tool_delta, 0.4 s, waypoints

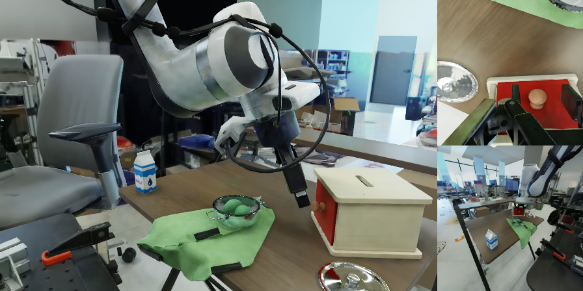R 153 229 497, 37 93 -2, 9 -1 100, 50. Camera 309, 0 26 97, 100 0 0

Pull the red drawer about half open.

R484504527499500497499
